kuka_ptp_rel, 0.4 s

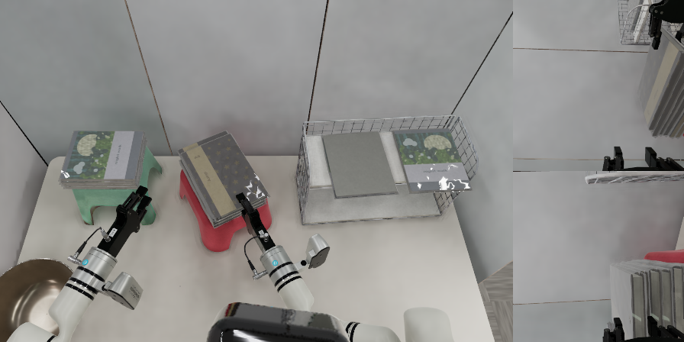R joints 31 119 -161 -59 92 -54 49, 459 29 200, 89 47 -1, -1 0 -100, 34. L joints 12 -88 119 93 -23 27 74, 426 235 287, 92 -40 -1, -1 0 -100, 34. Camera -2 3 1048, 54 -1 -84, -1 -100 0

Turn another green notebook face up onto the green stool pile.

R: PTP_REL {A1 -6.48, A2 -5.02, A3 -1.48, A4 -14.61, A5 1.58, A6 -0.74, A7 -9.91}
R: GRIP(35.4)
L: PTP_REL {A1 -3.20, A2 2.08, A3 4.71, A4 0.27, A5 1.65, A6 2.13, A7 -2.11}
L: GRIP(35.4)
